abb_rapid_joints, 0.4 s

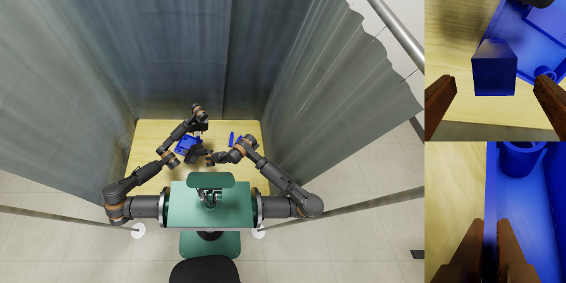R joints 3 135 92 63 123 18 -142, 410 180 23, 25 61 -75, 93 -38 0, 6. L joints -141 -117 130 -67 -18 120 118, 517 90 146, 1 1 -100, -14 99 1, 50. Camera -133 2 1233, 48 -1 -88, 0 -100 1
T_ROB_R: MoveAbsJ [2.7,135.5,91.7,62.6,123.5,17.6,-141.8], vmax, fine, tool0;
T_ROB_R: g_MoveTo 6.2;
T_ROB_L: MoveAbsJ [-140.8,-117.0,130.1,-67.0,-18.1,120.0,118.0], vmax, fine, tool0;
T_ROB_L: g_MoveTo 49.7;

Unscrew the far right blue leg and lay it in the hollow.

T_ROB_R: MoveAbsJ [2.7,135.6,91.8,62.7,123.4,17.9,-141.9], vmax, fine, tool0;
T_ROB_R: g_MoveTo 0.0;
T_ROB_L: MoveAbsJ [-137.8,-116.2,131.3,-67.2,-16.8,117.4,117.9], vmax, fine, tool0;
T_ROB_L: g_MoveTo 41.2;
